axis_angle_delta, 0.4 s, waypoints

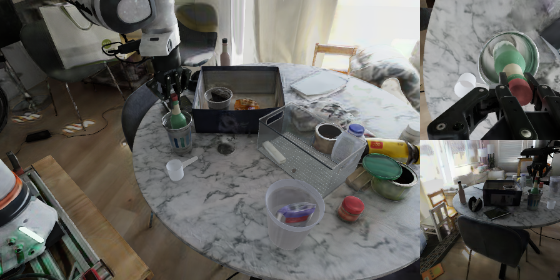R 464 -74 183, -2 -2 -100, 99 -12 -2, 26. Camera 115 -583 577, 51 54 -67, 68 -73 -7

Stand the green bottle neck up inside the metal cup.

position: -0.1 0.3 -3.0; rotation: 0.65 -0.69 -0.32 1.6; gripper: 0.0
